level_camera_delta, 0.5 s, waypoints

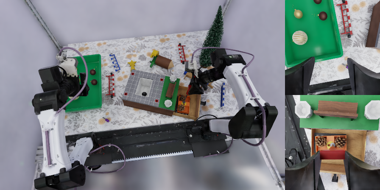R 227 706 396, -71 71 5, 19 13 97, 42. L -302 631 369, 6 66 75, 100 -1 -7, 63. Camera 881, -2 89 46, 100 2 0

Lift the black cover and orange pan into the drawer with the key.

R499495493506500500458 L500500500500501500501
